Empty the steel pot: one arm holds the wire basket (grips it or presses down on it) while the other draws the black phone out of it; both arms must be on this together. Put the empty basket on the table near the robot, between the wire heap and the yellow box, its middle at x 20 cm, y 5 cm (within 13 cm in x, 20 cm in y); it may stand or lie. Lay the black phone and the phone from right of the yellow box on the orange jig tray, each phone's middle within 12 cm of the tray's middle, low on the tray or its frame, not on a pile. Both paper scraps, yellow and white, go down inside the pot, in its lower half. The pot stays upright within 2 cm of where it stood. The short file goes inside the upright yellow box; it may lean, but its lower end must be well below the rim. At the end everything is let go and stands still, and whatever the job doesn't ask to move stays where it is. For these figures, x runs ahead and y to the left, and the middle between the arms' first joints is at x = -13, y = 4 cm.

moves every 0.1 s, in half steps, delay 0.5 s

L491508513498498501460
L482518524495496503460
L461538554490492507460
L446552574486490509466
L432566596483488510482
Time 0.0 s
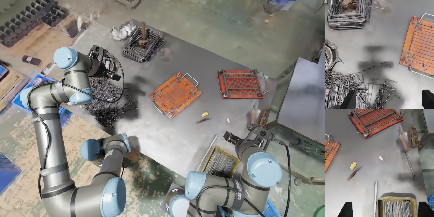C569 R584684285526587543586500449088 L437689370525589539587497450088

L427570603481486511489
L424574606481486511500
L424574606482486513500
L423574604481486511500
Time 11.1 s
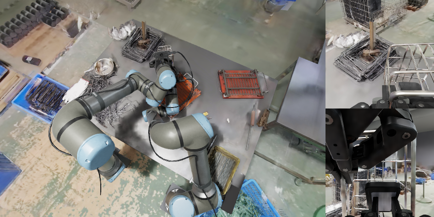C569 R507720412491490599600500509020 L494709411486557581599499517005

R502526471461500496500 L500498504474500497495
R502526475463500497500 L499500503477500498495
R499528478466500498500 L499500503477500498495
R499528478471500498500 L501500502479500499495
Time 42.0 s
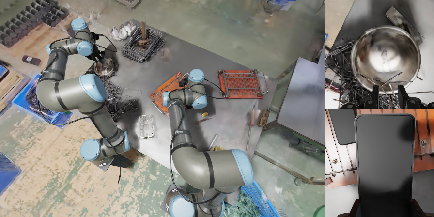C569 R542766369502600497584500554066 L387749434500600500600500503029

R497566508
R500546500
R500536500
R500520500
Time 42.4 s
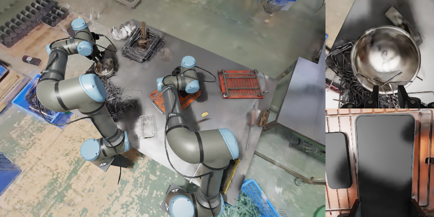C569 R536773387502600497577500563066 L387749434500600500600500503029

R500514500
R500506500
R500504500
hold
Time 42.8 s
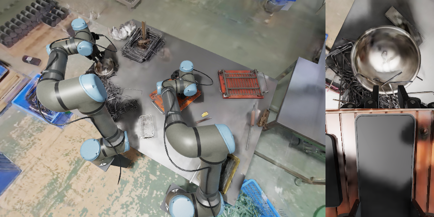C569 R536782388503600497577500564066 L387749434500600500600500503029

hold
R500502500500500500517
R500502500500500500517
R500502500500500500517
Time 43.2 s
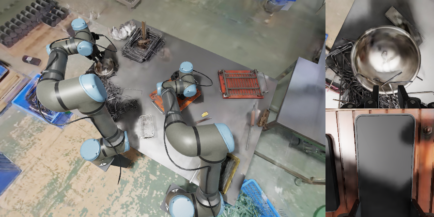C569 R536784388503600497577500564066 L387749434500600500600500503029

R499500498500500500513
hold
hold
hold
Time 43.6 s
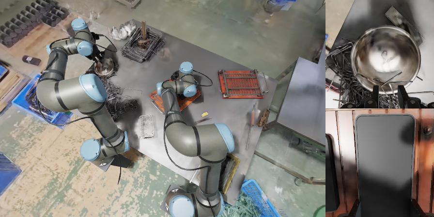C569 R536784388503600497577500564070 L387749434500600500600500503029

hold
R501478502
R501458502
R506428495500496500462
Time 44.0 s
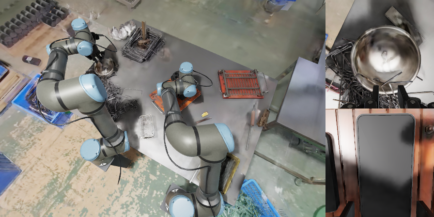C569 R536784388503600497577500564083 L387749434500600500600500503029

R513412485500490500462
R541434456500468500463
R564468433501450502479
R588500404501430502500
R595504396502422504500
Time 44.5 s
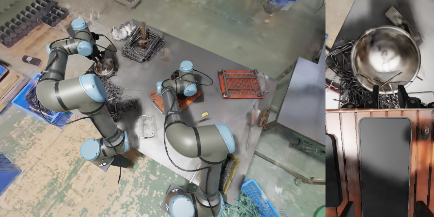C569 R536780388503600497576500565083 L387749434500600500600500503029

R600506389501416502500
R599506392501416502500
R595506396501420502500
R592508400499424503500
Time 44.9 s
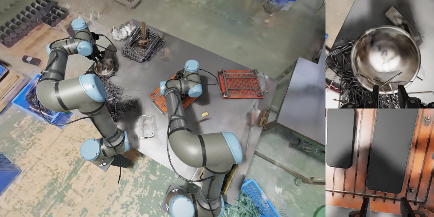C569 R543770379503600498560500580045 L387749434500600500600500503029

R577506415499438503500
R564506428501448502500
R542504454501466502500
R529502467501476502500
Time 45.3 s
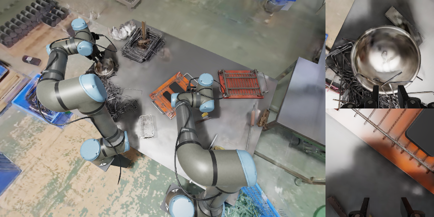C569 R563772358502600500506500600045 L387749434500600500600500503029

R515500484500488500500
R509500487500492500500
R505500496
R503500496
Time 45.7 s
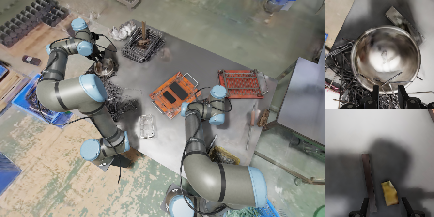C569 R574773345501600500475500597045 L387749434500600500600500503029

hold
hold
R488510493
R472520487
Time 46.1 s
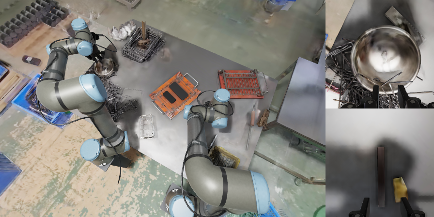C569 R577773342501600500466500594045 L387749434500600500600500503029

R453534480
R446540479
R456542481
R470536488
R487530495
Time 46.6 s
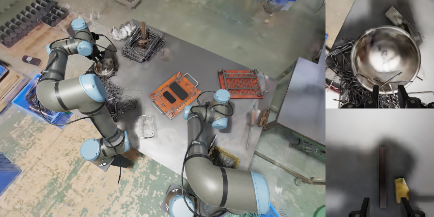C569 R576774341500600500466500594045 L387749434500600500600500503029

R495530498
R500524500
R499518498
R499508498
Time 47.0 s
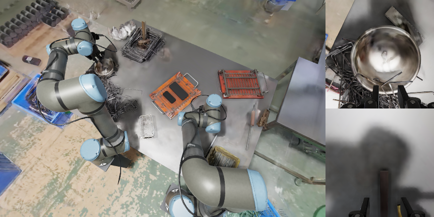C569 R568780338500600500466500594045 L387749434500600500600500503029

R499504498
hold
hold
R500506500
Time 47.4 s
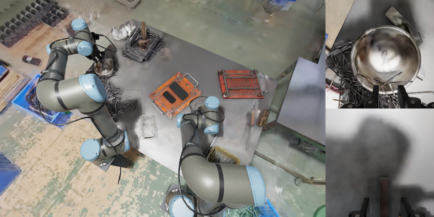C569 R567785337501600500466500594045 L387749434500600500600500503029

R500508500
R500508500500500500460
R500504500500500500460
R500502500500500500460
R500502500500500500473
R500500500500500500488
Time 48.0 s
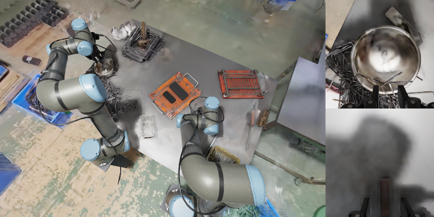C569 R567786337500600500466500594045 L387749434500600500600500503029

R500500500500500500488
R499500498500500500488
hold
R499480498 L516502492500504500529
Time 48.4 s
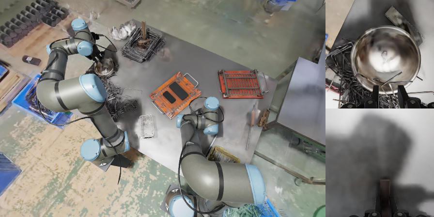C569 R567786337500600500466500594012 L387749434500600500600500503029

R499460498 L534504482500506500529
R503432474 L575510463500514500528
R508420450 L604514449500518500514
R515428400 L631518436500524500500
R519442372 L638518431500524500500
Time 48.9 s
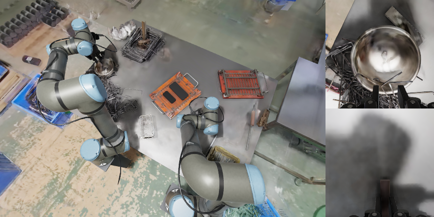C569 R567786337500600500466500594012 L388749434500600500600500502030

R523442355 L641518429500526500500
R522428359 L641520429500526500500
R521414366 L640520430500526500500
R520408369500502500490 L641520429500524500500
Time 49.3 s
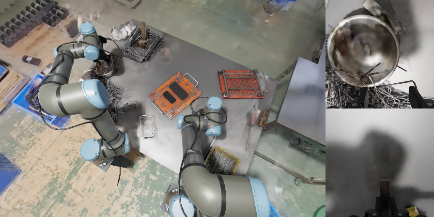C569 R568775331500600500466500594012 L401751427500600500600500494058

R521416365 L641518429500526500500
R522428357 L641520429500526500500
R524474352 L641520428500526500500
R524508352 L641520428500526500500
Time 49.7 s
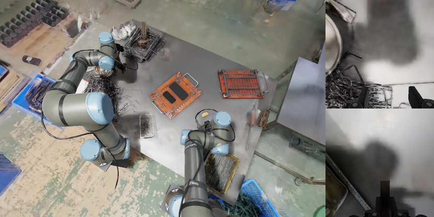C569 R572764306500600500466500594012 L427755415500600500597500478057

R520560367 L641520429500526500500
R516580384502502499490 L641520429498526501500
R510606431 L641522429498526501500
R506610466 L642520431500526500500
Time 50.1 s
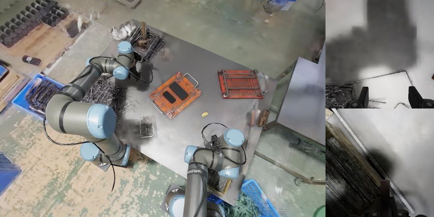C569 R575750281500600500467501594012 L452758402500600500593500462057

R502596495 L641522429500526500500
R501576497 L641520429500526500500
R500550500 L641520429500526500500
R500540500 L642520431500526500500
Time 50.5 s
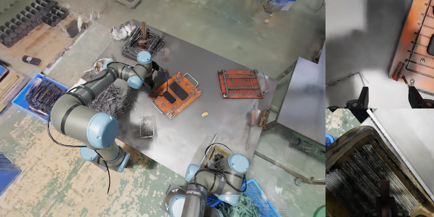C569 R579760257500600500467500595012 L478761389500600500585500448057

R500524500 L642520431500526500500
R500516500 L642520431500526500500
R500506500 L641522429500526500500
L641522429500526500500
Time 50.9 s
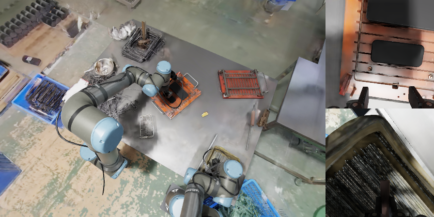C569 R579778255501600500468500595012 L507765374500600500574500433057

L635522430498524501500
L629520435498522501500
L605516446500518500500
L588514457500516500500
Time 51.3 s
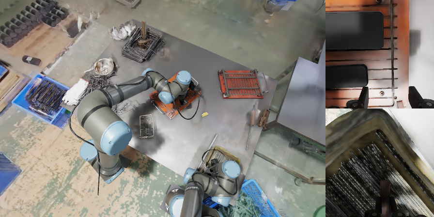C569 R579781255501600500468500595012 L529768364500600500563500423057

L557510471501510502500
L540508481501506502500
L519506489
L512506492500502500500
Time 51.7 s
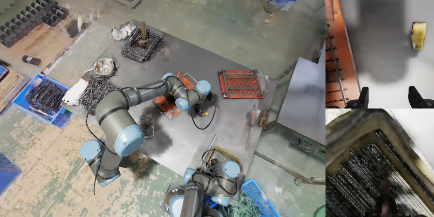C569 R579781255501600500468500595012 L553772352500600500551500414057

L505504497
hold
hold
hold
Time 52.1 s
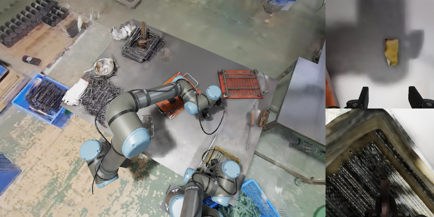C569 R579781255501600500468500595012 L564773346500600500546500411057

hold
hold
hold
R500500500500500500516
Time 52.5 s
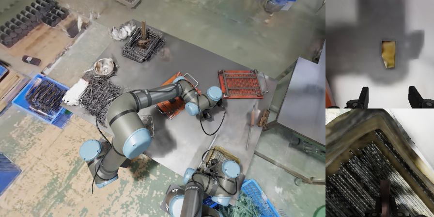C569 R579781255501600500468500595012 L565774346500600500545500411057

R500498500500500500516
R500498500500500500516
R500498500500500500507
R501482502
R501466502
R501426502
R502400499
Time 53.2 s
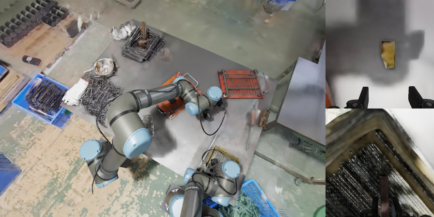C569 R579781255501600500468500595029 L565774346500600500545500411057

R516374486
R526372470
R539382455
R540396453
